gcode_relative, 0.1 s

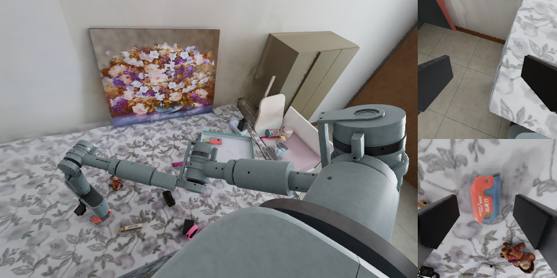R 539 -56 48, 0 0 -100, 99 15 -1, 70. L 526 399 109, 69 0 -73, 0 -100 0, 88. Base. Head -48 52. Camera 106 -43 862, 37 -56 -74, -72 -67 15

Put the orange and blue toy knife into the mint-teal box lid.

T1 G91 G1 X1.4 Y0.2 Z-1.8 A0.2 B-0.2 C-0.1 S70.3
T2 G91 G1 X0.0 Y0.0 Z0.0 A0.0 B0.0 C0.0 S87.0
